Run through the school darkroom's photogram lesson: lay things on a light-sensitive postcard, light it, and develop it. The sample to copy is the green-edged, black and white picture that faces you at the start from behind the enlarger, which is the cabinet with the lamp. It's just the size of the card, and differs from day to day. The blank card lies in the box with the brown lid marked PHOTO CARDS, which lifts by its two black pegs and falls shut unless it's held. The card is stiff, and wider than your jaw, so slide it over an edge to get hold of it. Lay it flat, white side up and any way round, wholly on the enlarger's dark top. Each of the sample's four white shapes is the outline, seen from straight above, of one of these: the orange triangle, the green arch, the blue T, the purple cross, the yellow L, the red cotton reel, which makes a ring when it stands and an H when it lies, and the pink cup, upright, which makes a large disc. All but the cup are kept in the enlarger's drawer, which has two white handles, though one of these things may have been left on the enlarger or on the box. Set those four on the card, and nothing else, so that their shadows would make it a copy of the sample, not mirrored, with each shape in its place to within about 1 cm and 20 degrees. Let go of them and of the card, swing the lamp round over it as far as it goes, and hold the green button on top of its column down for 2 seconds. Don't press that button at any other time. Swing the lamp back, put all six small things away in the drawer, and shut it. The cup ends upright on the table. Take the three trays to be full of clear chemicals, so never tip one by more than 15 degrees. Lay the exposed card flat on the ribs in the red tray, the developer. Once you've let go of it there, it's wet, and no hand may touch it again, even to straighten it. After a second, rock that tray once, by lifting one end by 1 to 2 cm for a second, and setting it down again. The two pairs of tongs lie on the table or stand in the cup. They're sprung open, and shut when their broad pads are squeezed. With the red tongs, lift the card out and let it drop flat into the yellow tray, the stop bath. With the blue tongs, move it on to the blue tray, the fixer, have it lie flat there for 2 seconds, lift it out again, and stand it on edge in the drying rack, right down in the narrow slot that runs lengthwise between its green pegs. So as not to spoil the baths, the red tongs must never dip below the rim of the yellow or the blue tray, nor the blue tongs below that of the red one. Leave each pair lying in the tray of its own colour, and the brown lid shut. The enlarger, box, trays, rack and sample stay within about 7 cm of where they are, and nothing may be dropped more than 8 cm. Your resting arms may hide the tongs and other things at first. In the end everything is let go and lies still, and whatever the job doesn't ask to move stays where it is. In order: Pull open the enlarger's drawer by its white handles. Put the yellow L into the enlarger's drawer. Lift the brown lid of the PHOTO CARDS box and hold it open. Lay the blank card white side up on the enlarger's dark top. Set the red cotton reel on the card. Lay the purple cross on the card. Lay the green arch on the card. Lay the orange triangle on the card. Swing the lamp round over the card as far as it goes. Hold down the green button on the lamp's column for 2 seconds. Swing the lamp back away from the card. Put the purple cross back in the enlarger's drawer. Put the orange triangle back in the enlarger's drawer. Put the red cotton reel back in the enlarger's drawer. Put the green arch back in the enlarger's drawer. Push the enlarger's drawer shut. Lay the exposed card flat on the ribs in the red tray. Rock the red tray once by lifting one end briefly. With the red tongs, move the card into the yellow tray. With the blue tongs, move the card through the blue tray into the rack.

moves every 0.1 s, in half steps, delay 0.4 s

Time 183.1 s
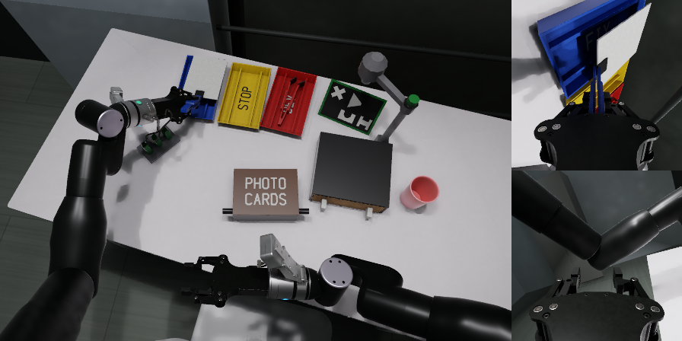C568 R464662263401490503501463407039e596633233 L457695376560560554487573433016e412668264

L501496502
L501496502
L501496502
hold
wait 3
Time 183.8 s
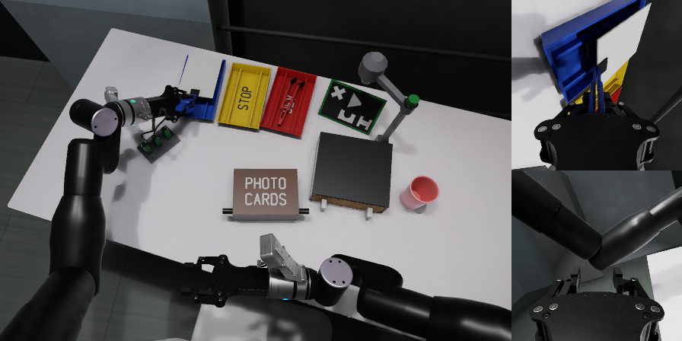C568 R464662263401490503501463407039e596633233 L455695377560559554489573433016e413668264

L498512494502498499490
L497526490
L497536488
L498534494
L499522498e517508495
L501512498e518506497
L504500499499498498514
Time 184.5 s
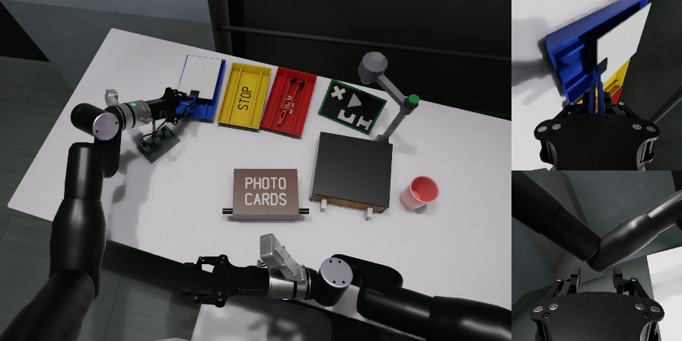C568 R464662263401490503501463407039e596633233 L455698376559558555489574434016e413669263

L500500500500498500508
L499500498500500500505
L499504498
hold
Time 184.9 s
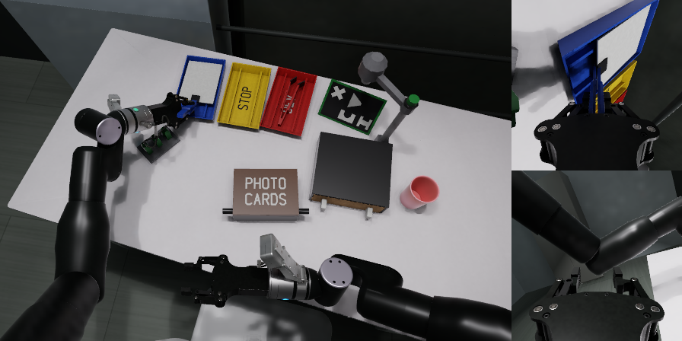C568 R464662263401490503501463407039e596633233 L455701376559559555489574433017e414670262

hold
hold
hold
hold
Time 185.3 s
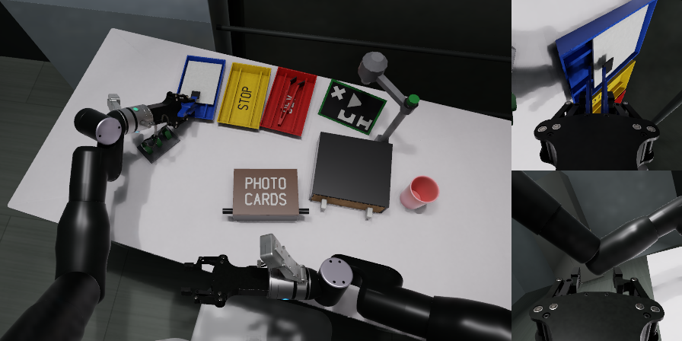C568 R464662263401490503501463407039e596633233 L455701376559558555490574433025e415670262

hold
hold
L500504500
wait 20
L499500502
hold
hold
L499496502
L499496502
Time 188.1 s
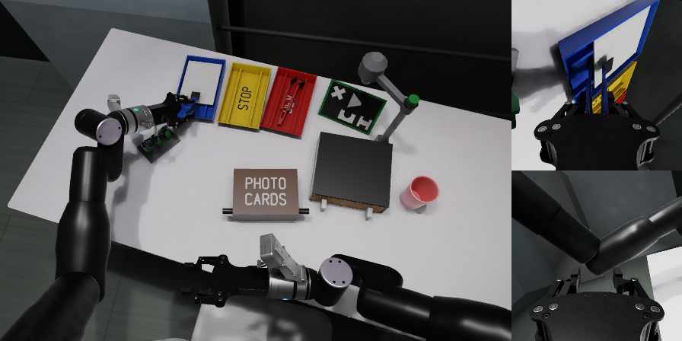C568 R464662263401490503501463407039e596633233 L455702376559558555490574433025e415670262

hold
L500500500500502500476
L500500500500502500476
L499498502500500500485
